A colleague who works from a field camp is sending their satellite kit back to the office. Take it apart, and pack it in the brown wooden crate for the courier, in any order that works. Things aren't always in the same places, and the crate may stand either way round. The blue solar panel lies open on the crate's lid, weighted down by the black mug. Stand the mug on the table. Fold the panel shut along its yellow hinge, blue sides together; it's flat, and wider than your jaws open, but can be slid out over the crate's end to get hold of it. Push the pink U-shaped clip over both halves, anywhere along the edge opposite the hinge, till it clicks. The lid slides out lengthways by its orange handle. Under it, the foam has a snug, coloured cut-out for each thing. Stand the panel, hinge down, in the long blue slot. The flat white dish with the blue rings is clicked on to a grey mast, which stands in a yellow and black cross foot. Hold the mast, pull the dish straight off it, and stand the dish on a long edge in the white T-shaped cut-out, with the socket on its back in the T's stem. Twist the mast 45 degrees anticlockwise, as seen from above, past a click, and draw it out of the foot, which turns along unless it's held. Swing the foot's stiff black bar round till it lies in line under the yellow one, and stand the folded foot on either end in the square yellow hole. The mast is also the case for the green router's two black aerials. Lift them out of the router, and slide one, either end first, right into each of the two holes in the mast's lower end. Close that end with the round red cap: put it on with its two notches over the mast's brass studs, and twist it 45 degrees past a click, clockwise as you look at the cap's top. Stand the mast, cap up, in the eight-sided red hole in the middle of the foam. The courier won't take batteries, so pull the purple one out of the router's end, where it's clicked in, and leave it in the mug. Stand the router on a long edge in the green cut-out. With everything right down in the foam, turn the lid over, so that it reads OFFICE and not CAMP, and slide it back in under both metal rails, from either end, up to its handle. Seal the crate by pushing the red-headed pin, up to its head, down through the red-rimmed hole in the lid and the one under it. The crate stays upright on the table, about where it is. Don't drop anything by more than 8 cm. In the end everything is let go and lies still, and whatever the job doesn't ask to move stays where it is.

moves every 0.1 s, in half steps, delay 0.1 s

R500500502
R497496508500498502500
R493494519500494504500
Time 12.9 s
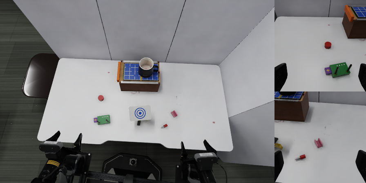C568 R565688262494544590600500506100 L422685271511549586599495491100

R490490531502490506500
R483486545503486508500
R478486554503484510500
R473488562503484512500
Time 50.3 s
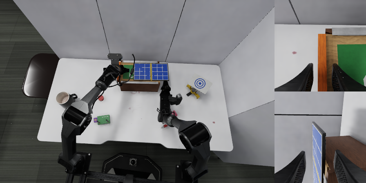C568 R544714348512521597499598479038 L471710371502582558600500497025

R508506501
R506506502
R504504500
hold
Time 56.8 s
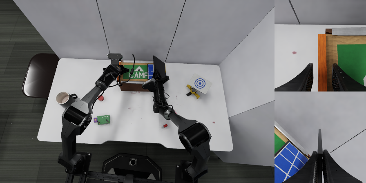C568 R526696360494506600564424508006 L471710371502582558600500497025

R486562495500496426494
R490558495501496432494
R496544496502498448494
R502534498501500464494
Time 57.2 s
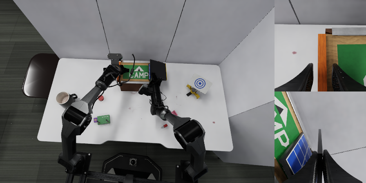C568 R522705359492508599531405510006 L471710371502582558600500497025

R504528498502500478514
R508526495501502486500
R508528495501502492500
R506534494500502494494
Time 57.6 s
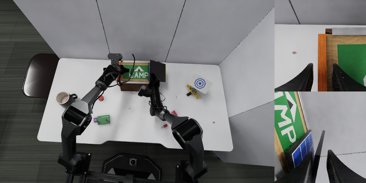C568 R522707359492508599521403509018 L471710371502582558600500497025

R507530483500502494493
R508522475
R509516461
R510510451
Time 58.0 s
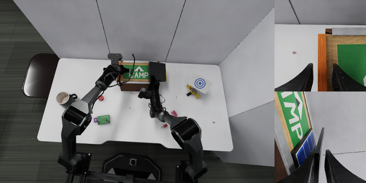C568 R522710355492508599518402509013 L471710371502582558600500497025

R515502439
R523500430498502498500
R550506440495498490511
R573514450491494485511
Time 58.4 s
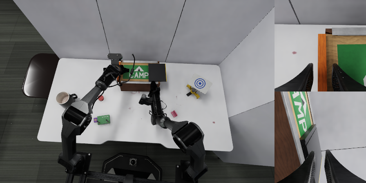C568 R523709346491508599518402510015 L471710371502582558600500497025

R594520467488490479518
R605524478486488475514
R584528494484488477510
R559532506485490481500
